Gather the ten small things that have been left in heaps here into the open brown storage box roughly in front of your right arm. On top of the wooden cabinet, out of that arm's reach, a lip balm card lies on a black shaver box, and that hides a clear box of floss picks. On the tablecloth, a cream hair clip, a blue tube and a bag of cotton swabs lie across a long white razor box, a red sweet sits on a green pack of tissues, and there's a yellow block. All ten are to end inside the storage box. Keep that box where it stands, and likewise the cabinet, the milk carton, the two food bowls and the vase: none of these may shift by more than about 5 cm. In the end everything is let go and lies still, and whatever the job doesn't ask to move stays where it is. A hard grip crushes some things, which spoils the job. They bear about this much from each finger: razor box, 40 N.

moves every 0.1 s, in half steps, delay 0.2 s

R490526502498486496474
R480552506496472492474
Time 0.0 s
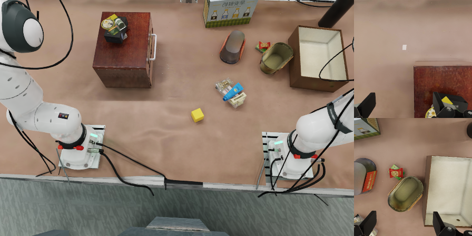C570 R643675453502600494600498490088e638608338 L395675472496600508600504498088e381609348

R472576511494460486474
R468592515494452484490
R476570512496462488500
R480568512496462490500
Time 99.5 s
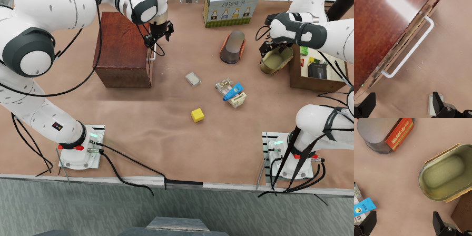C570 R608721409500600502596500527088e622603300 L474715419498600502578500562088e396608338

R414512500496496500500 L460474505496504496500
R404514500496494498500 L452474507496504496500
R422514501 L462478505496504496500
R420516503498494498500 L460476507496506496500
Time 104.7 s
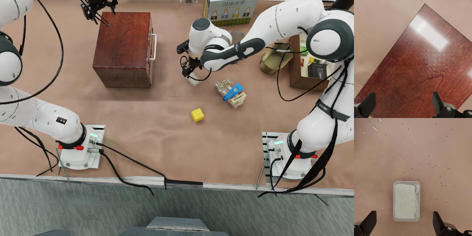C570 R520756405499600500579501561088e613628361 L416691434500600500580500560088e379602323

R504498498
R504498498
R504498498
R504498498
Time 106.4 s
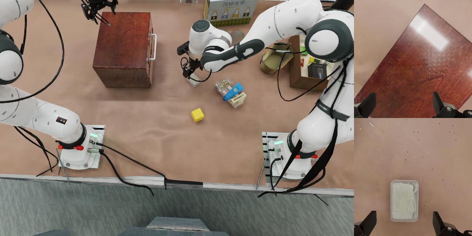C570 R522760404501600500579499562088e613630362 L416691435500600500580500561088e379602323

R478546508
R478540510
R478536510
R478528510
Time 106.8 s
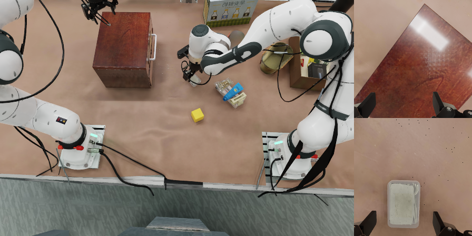C570 R522765404501600499579500562088e611632363 L416691435500600500580500561088e379602323

R480528508
R482528508
R484528506
R484526506
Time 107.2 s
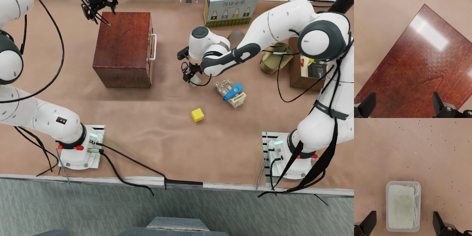C570 R522767404501600499579500562088e611633364 L416691435500600500580500561088e379602323

R484522506
R482518506
R482516506
R484514506
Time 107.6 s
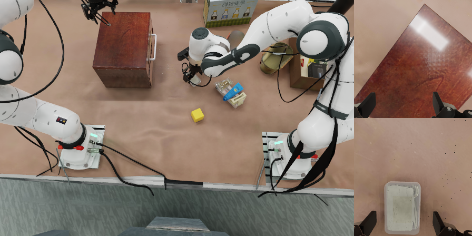C570 R522769404501600499579500562088e610634365 L416691435500600500580500561088e379602323

R488512506
R492506504
R496502504
hold
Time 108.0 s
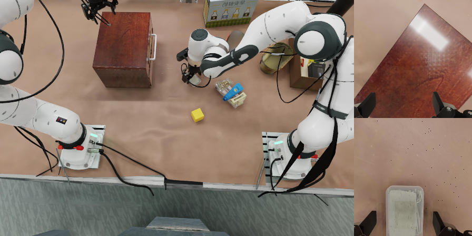C570 R520771404500600499579501561088e609635365 L416691435500600500580500561088e379602323

hold
R502496500
R502498498
R502498498
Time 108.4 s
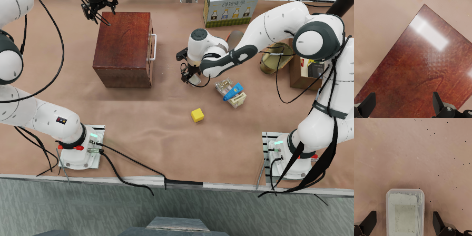C570 R520771405499600499579501561088e609636366 L416691435500600500580500561088e379602323

R502498498
R504498498
R504498498
R504498498
R504498498
R504498498
R504498498
R504498498
R504498498
R504498498
R504498498
R504498498
R504498498502500498460
R504498498502500498460
R502496500502500498460
R502496500500500498460
R502496500500500500460
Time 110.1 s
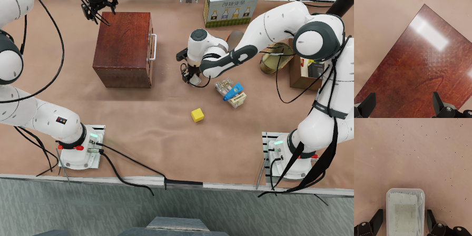C570 R520771404500600500579500561059e609636366 L416691435500600500580500561088e379602323

R502498502500500500460
R502498500500500500460
hold
hold
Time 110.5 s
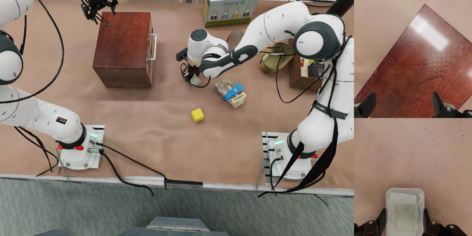C570 R520770404500600500579500561059e609635365 L416691435500600500580500561088e379602323

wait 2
R502470502
R504438502500496500490
R530402507498492500490
R554376509496486500490
R588374518496482502490
R614386526496480502490
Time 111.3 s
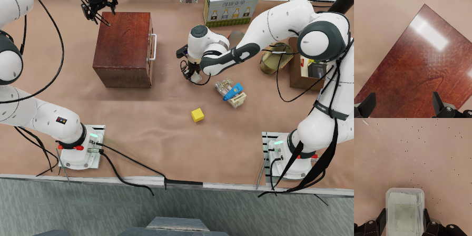C570 R522760406501600501578499563059e613630361 L416691435500600500580500561088e379602323

R618414524496480502490
R608436518496482502490
R592450512496484502490
R558466503496488502490
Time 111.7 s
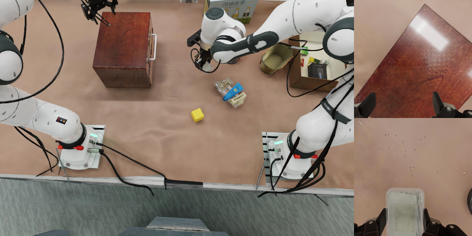C570 R539745412501600502572498569059e622619354 L416691435500600500580500561088e379602323

R554468505496488504490
R558466509496486504490
R570460517496486506490
R556464517498488504490
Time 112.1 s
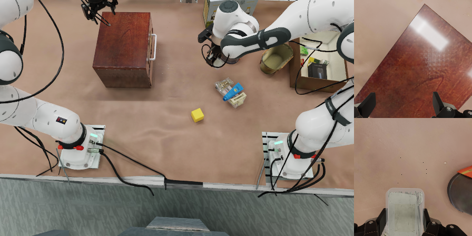C570 R550741414502600501569498572059e627614348 L416691435500600500580500561088e379602323

R560464521500488504490
R562464519500486504490
R570462521498486506490
R554468517498488506490
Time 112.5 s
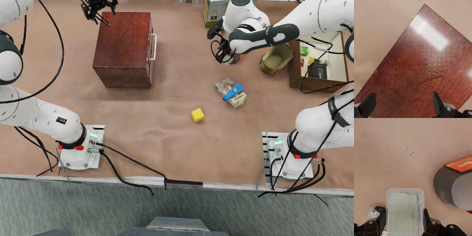C570 R561738417502600500565498576059e630611343 L416691435500600500580500561088e379602323

R558468521500488504490
R560468521500486504490
R568466523500486506490
R554468519500488506490
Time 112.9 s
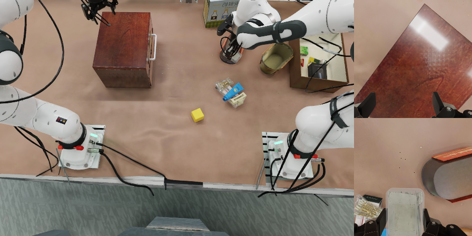C570 R572735420502600500562498578059e632608338 L416691435500600500580500561088e379602323

R558468523500488504490
R562470523500486504490
R570468527500484504490
R556472525500488504490
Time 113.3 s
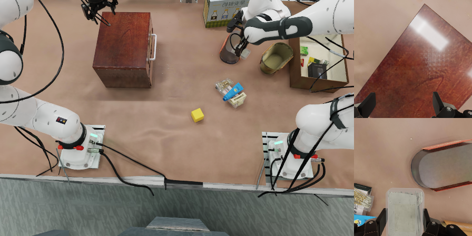C570 R584732424502600500558499582059e633606333 L416691435500600500580500561088e379602323

R560472527500488504490
R562472527500486506490
R573472529500484506490
R558474525500488506490
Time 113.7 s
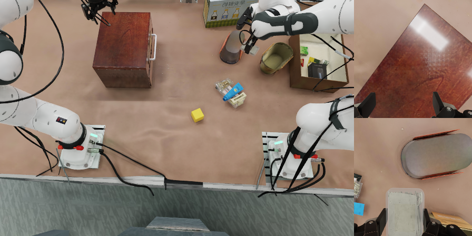C570 R593730427502600500554499584059e633605331 L416691435500600500580500561088e379602323

R560474527500488504490
R562474527500486504490
R571472531500486506490
R555474529500488506490
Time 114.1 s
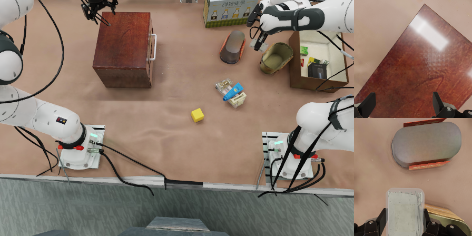C570 R605728430503600500550499586059e634605329 L416691435500600500580500561088e379602323

R559474531500488506490
R561474535500486506490
R569472539500484508490
R555474535500486508490
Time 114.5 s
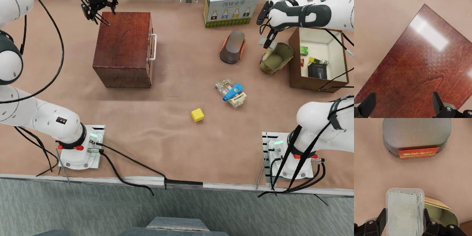C570 R616726432503600500547499588059e635604329 L416691435500600500580500561088e379602323

R557474537500486508490
R561476539500486508490
R569476543500484508490
R553480539500488508490
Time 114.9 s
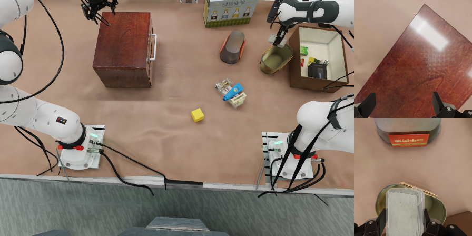C570 R627724435503600500542499591059e637604329 L416691435500600500580500561088e379602323

R557484541500488508490
R561490543498486508490
R573492549498484508490
R557496547498486508490
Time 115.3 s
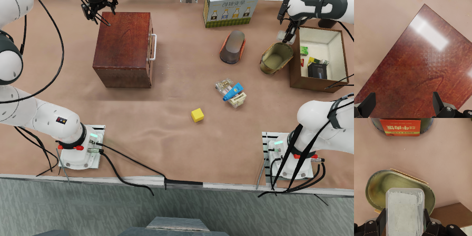C570 R638722437503600501539498592059e639605329 L416691435500600500580500561088e379602323

R563502551498484508490
R569506553498484506490
R581508557498482506490
R565508551500484506490
